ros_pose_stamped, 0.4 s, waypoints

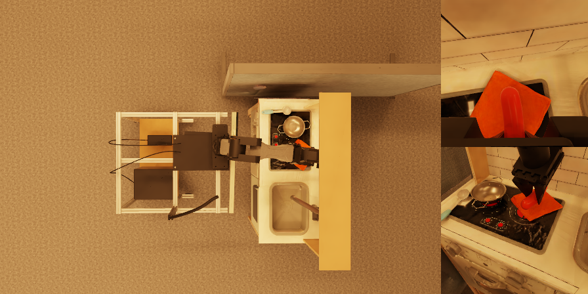R 343 -43 40, 41 -10 -91, -15 -99 4, 26. Camera -57 16 2009, 3 -1 -100, 100 0 3
pose: {position: {x: 0.3427, y: -0.0428, z: 0.0398}, orientation: {x: 0.974, y: -0.068, z: 0.213, w: 0.036}}
gripper: {position: 0.0255}

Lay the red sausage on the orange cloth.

pose: {position: {x: 0.3406, y: -0.0425, z: 0.0276}, orientation: {x: 0.973, y: -0.064, z: 0.217, w: 0.036}}
gripper: {position: 0.0396}
